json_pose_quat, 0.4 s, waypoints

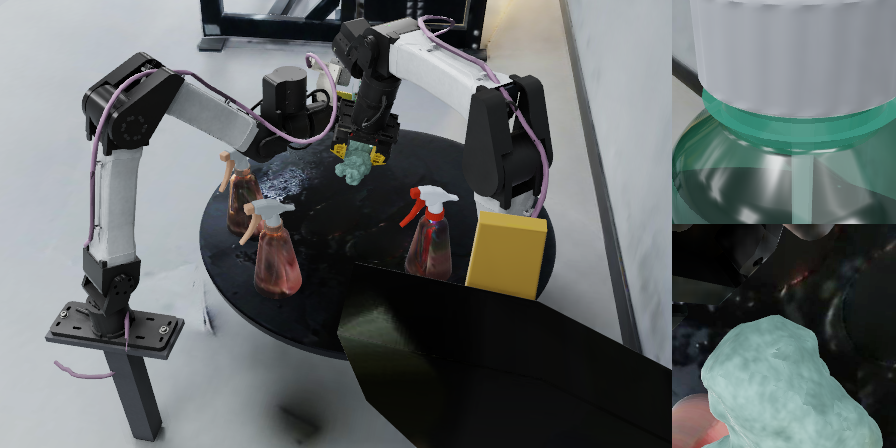R 276 -48 212, 21 22 -95, 6 -97 -22, 42. L 415 -43 230, 70 -71 -6, -69 -70 21, 61. Camera -655 -185 838, 76 14 -64, 18 -98 0
{"right": {"position": [0.276, -0.048, 0.212], "rotation": [0.111, -0.988, -0.020, -0.108], "gripper": 0.042}, "left": {"position": [0.415, -0.043, 0.230], "rotation": [0.330, 0.697, -0.207, 0.602], "gripper": 0.061}}

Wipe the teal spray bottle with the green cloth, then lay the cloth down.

{"right": {"position": [0.250, -0.047, 0.137], "rotation": [0.067, -0.992, 0.101, -0.040], "gripper": 0.038}, "left": {"position": [0.436, -0.026, 0.232], "rotation": [0.267, 0.708, -0.215, 0.618], "gripper": 0.056}}
